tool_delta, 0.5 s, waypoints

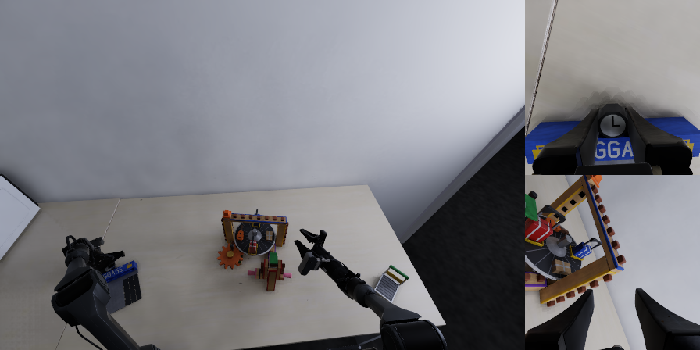R 161 761 407, -57 18 80, 31 -85 41, 45. L -611 944 356, -4 100 8, 87 -1 50, 30. Camera 971, 2 72 69, 100 -2 0

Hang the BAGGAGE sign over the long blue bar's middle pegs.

R500500500500500500501 L521528466498509507487
